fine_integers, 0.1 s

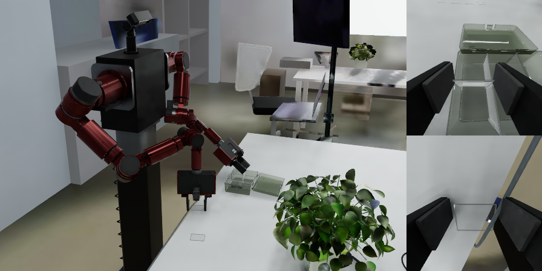R 403 -268 14, 1 -5 -100, -94 -33 0, 57. L 513 47 66, 77 -4 -64, -3 -100 3, 48. Camera 946 -1676 866, -32 88 -34, 94 34 0
40302,-26777,1435,25349,-17956,643,5749,51276,4749,6606,28059,-145,13208,4767

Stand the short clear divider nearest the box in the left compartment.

40295,-26781,1393,25341,-17975,634,5255,51276,4751,6606,27956,-200,13168,6267
